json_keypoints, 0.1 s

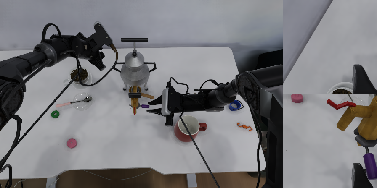R 344 -55 135, 17 84 -51, 98 -10 17, 22. L 526 129 227, 55 -24 -80, -76 -55 -35, 23. Camera -1 0 850, 49 -2 -87, -4 -100 1
{"right": {"points": [323.2, -156.1, 196.1, 323.4, -52.7, 131.7, 364.7, -56.9, 138.8]}, "left": {"points": [460.6, 158.3, 323.1, 510.0, 116.9, 219.6, 542.5, 140.8, 234.5]}}

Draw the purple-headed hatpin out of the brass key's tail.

{"right": {"points": [323.3, -156.3, 195.8, 323.0, -52.8, 131.3, 365.3, -57.2, 138.6]}, "left": {"points": [452.2, 161.3, 302.6, 509.4, 124.4, 201.3, 540.9, 149.5, 219.7]}}
